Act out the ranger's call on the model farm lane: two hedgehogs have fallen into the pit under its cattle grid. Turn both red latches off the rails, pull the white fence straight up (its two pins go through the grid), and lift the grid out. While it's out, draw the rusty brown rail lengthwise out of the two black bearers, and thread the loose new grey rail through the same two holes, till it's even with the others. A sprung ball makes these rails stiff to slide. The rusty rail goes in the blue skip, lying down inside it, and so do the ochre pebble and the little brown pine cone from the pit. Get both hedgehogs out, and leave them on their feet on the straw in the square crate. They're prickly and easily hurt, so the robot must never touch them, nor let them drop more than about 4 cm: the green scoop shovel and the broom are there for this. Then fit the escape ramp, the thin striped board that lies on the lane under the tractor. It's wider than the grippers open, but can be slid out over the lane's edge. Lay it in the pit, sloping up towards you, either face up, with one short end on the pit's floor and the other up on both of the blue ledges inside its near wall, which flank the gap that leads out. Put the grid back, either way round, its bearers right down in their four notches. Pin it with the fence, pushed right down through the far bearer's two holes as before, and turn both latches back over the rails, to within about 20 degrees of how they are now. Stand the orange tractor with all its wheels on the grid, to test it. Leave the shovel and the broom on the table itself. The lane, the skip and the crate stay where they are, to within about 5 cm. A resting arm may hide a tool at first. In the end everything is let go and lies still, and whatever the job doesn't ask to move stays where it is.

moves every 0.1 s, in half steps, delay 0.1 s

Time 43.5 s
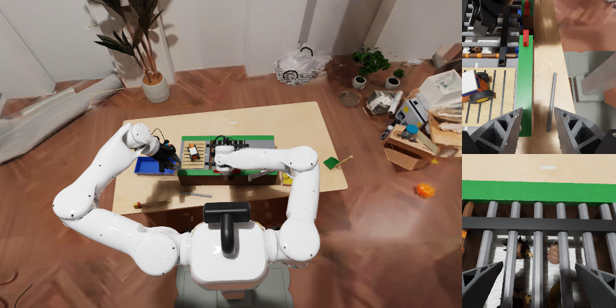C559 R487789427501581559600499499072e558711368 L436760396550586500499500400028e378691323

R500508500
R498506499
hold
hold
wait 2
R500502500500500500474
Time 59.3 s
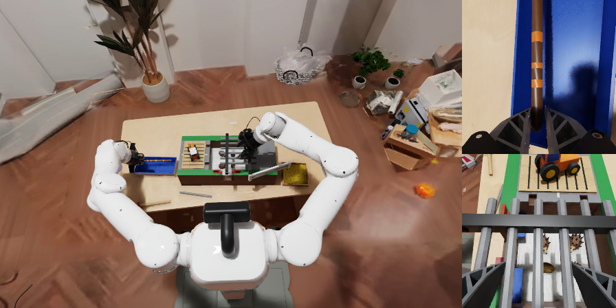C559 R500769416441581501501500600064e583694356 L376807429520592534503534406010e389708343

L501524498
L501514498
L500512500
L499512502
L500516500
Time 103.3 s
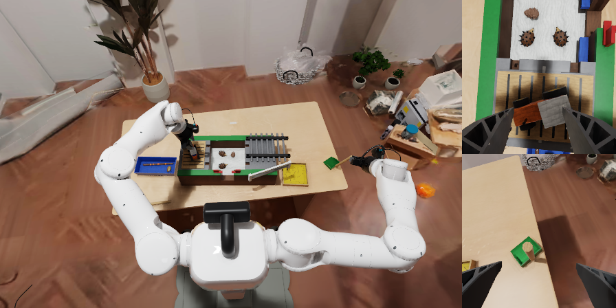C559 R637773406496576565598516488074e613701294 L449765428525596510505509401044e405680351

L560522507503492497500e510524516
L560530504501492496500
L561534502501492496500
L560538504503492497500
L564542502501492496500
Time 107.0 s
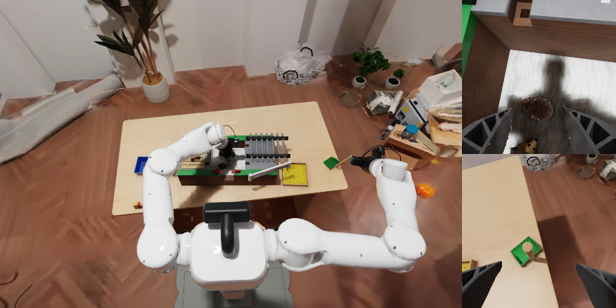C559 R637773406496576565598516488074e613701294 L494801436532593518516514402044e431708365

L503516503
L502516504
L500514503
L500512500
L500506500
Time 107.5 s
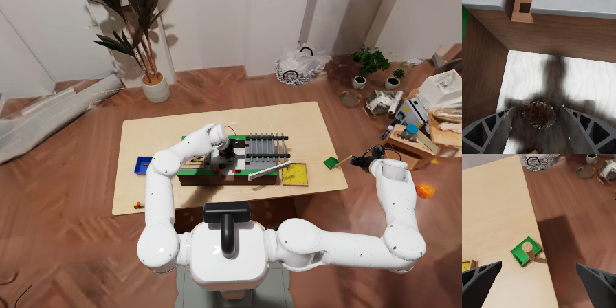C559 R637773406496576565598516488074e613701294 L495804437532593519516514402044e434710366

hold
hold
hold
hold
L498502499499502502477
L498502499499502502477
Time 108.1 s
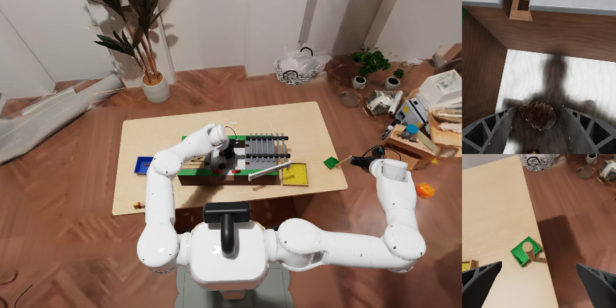C559 R637773406496576565598516488074e613701294 L495804437532593518516514402039e434710366

L499500502500500500487
L500500500500500500490
L500500500500500500491
L500500500500500500491
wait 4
L497492497
L494486498
L487468497
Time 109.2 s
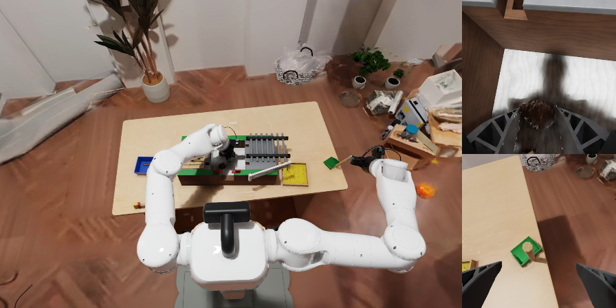C559 R637773406496576565598516488074e613701294 L495804436532593518515514402031e433709366

L483454496
L470438501501496498490
L458430503500492497490
L441424513498486499490
L431422520498482499490
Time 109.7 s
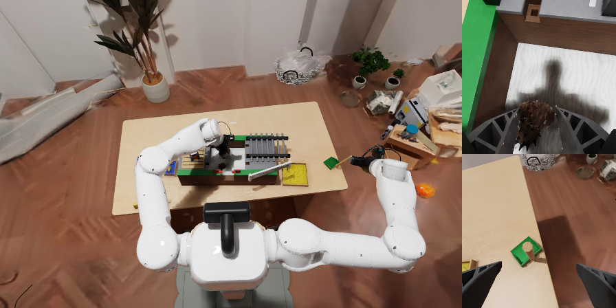C559 R637773406496576565598516488074e613701294 L487791435531593518519513403031e424701364

L424422524500478497490
L417422526500476497490
L414428524498478499490
L414432521498478499490e457482476
L417452514498478499490e457492476
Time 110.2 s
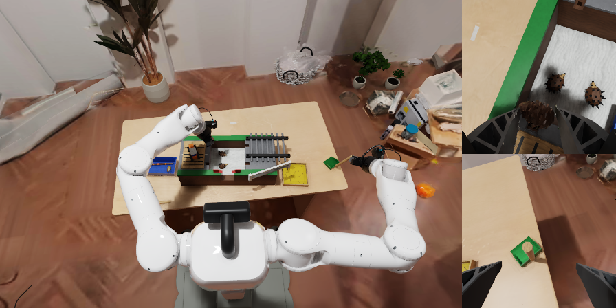C559 R637773406496576565598516488074e613701294 L466773440529593522537510408031e413693359

L427468509500482497490
L435478502500486497490
L432486497498484499490
L428494491498484499490
L427498490498484499490
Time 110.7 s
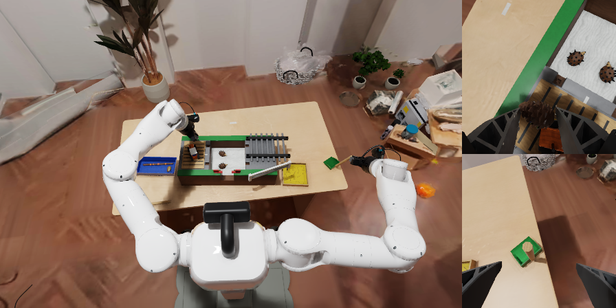C559 R637773406496576565598516488074e613701294 L448767441527593525551508414031e403691353

L453498494498490499490
L453498494498490499490
L438498492498488499490
L421500491498484499490
L453500494498490499490
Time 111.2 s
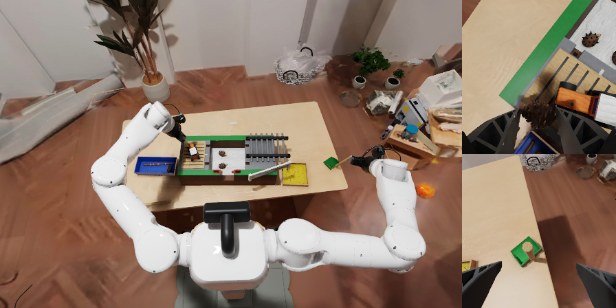C559 R637773406496576565598516488074e613701294 L433767439525593526560506420031e396691348

L455508491498490499490
L444516486497486500490
L432522484497484500490
L442532479498484499490
L445542475498484499490
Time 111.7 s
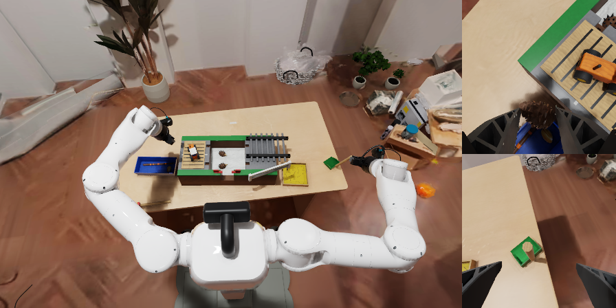C559 R637773406496576565598516488074e613701294 L419770436522593528569505428031e391693343

L448546471497484497490
L452546473497486497490
L454550474497486497490
L455552472497484497490
L472534481497490500490
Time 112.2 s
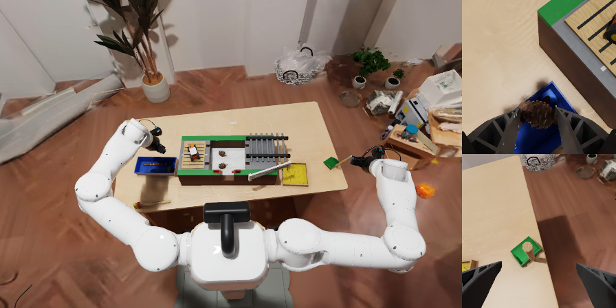C559 R637773406496576565598516488074e613701294 L406782430520593529578503438031e385698336

L473532482498492499490
L464542480498488499490
L451554471497484500490
L469532481498490499490
L475536484498492499490
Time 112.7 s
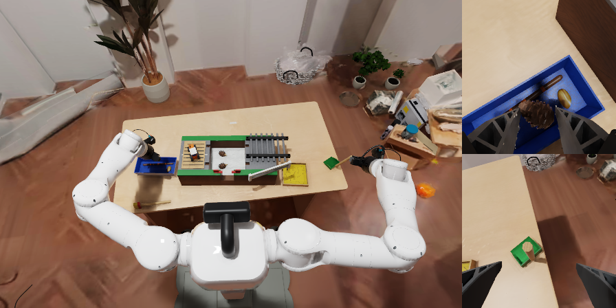C559 R637773406496576565598516488074e613701294 L397792425517594530584502446031e382702333

L470550485498490499490
L467556480497490500490
L476550488497494500490
L487544494498496499490
L494538498
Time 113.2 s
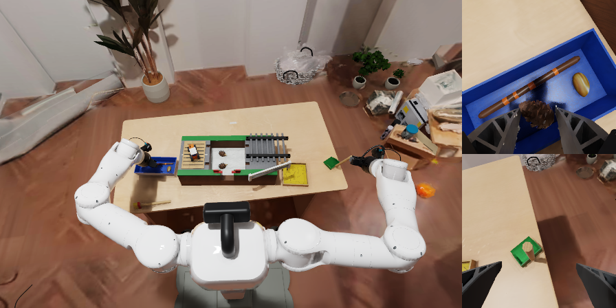C559 R637773406496576565598516488074e613701294 L391803422516594530588500452031e382706332

L497530497
L499524502
L500520503
L502518501
L502516501
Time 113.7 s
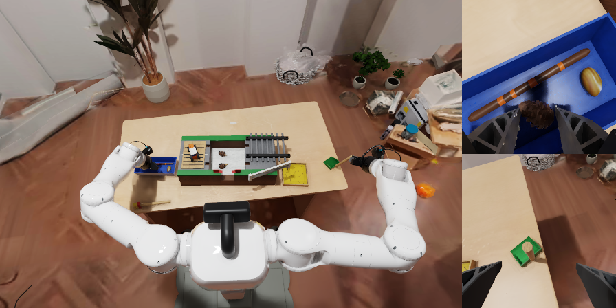C559 R637773406496576565598516488074e613701294 L391809422516594530588500452031e383709334

L502516501
L502514504
L502512504
L502506501
hold
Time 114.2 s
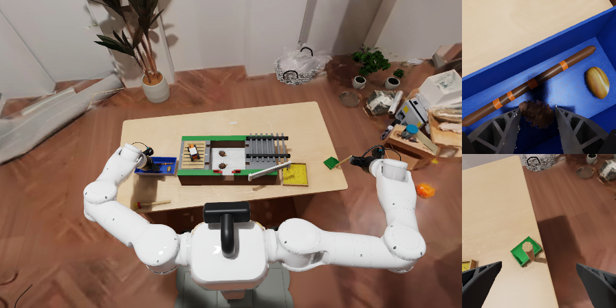C559 R637773406496576565598516488074e614701294 L391813422516594530588500452031e384711336

hold
hold
R496504505499500502466 L502500501500498500514
R492510509499502502466 L502500501500498500510
R490516515502504501480 L500500500500500500506
R487520518500506500500
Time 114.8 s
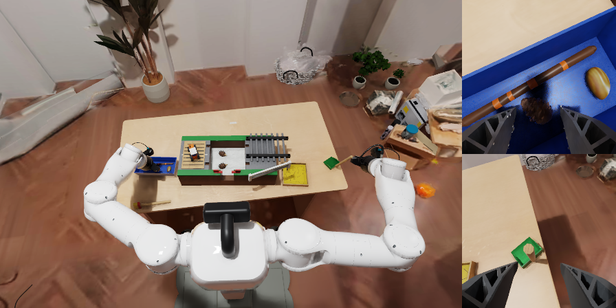C559 R637774407496576565598517486042e614702295 L391813423516594530588500453040e384711336

R485528521 L500496500
R485528527500502500500 L498492499
R493530523 L495476496
R495530522499502502500 L494462495
R498518512 L496470499
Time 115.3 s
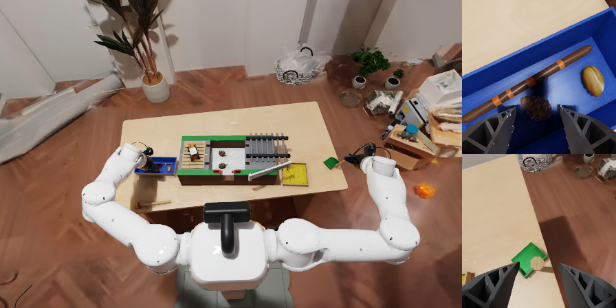C559 R634781414498575566597517484041e614704301 L391810422516594530588500453040e383710334

R502512507 L496476499
R503510505 L495476496
R500510506 L497474497
R500508506 L498478499
R502508504 L496482499
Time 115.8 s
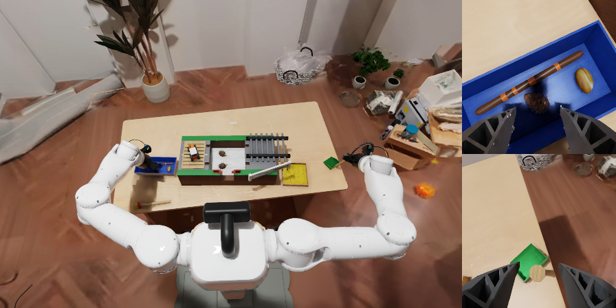C559 R634783416498576565597517483041e613706304 L391804421516594530588500453040e381707332

R500508503 L496484499
R500506503 L497484500
R500506503 L498484499
R500506503 L497486500
L497492500
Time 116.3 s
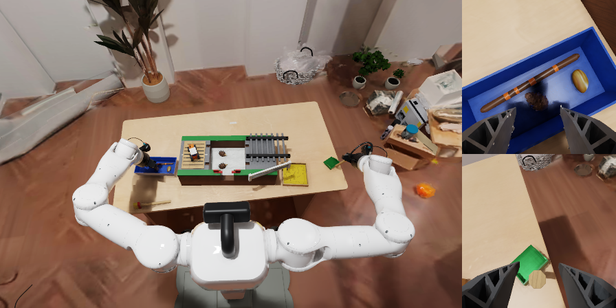C559 R634785417498576565597517483041e613706305 L391800421516594530588500453040e381705330

L497496500
hold
hold
R501500498500500500460
R501500498500500500460
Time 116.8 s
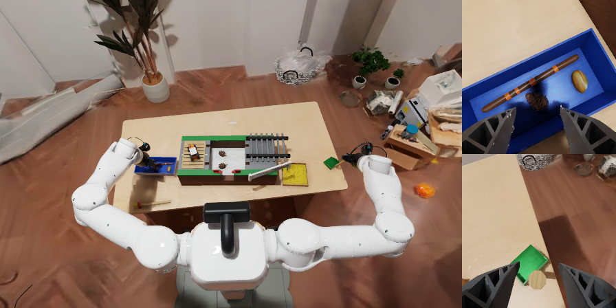C559 R634785417498576565597517483033e613707306 L391800421516594530588500453040e380705330

R501500498500502500475
R501500498500502500489
R498500499500500500489
R497500500500500500489
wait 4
R500490500 L500500500500500500522
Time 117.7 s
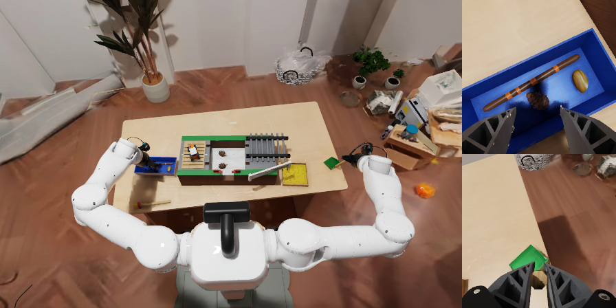C559 R634785417499576565597517482012e613706305 L390799421516594530588500453040e380705330

R500482500 L500500500500500500522
R496462505501498498490 L500500500500500500513
R489444509
R476436516503494500490
R463434519503490500490
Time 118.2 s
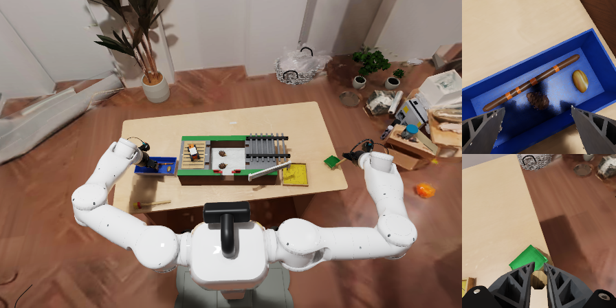C559 R632778417498577564597516484012e613705303 L390799421516594530588500453062e380705330

R469446515503492500490
R464452517503490500490
R456452520501488498490
R447446525503486500490
R444448526503486500490 L503496500500498500500
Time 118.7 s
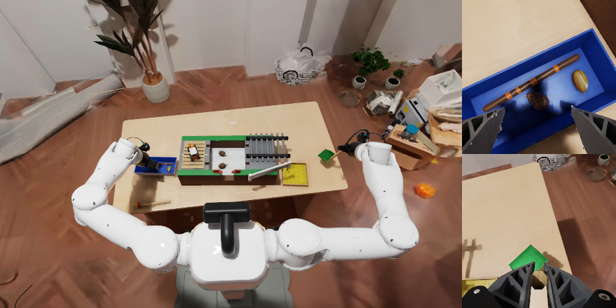C559 R622766420492577564598516493012e613705303 L390799421516594530588500453062e380705330

R445448524503488500490 L506492500500496500500
R445448524503486500490 L510488501
R467466517503492500490 L509492502
R467466517501492498490 L509488502501496498500
R454458516500488500490 L513484500500492500500
